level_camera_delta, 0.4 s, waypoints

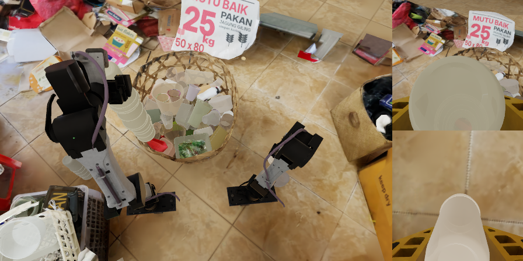R 417 1036 407, 24 90 37, 84 -1 -54, 41. L -241 452 401, 0 44 90, 100 -2 1, 65. Camera 1166, -1 88 47, 100 1 0

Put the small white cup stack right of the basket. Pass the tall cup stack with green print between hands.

R498524498499500502498 L627503473499552501495
